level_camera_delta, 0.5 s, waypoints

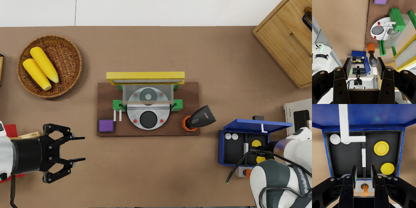R 359 749 -74, -3 100 -4, 99 3 -10, 28. L -213 559 -50, 60 80 4, -6 0 100, 53. Camera 870, -1 99 13, 100 1 0

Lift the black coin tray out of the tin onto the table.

R498502500505497499499 L500500500500500500501
